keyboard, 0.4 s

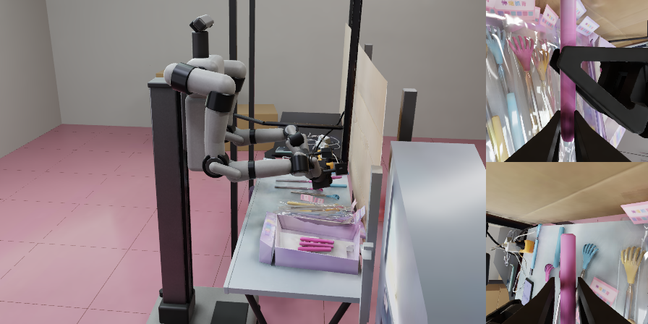R 328 697 1732, 56 43 71, 10 81 -57, 20. L 279 704 1745, 32 47 -82, -23 -80 -55, 11. Base. Camera 828, 0 34 94, 100 0 0

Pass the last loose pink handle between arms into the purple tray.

R> f1 s1 x13 L> x6
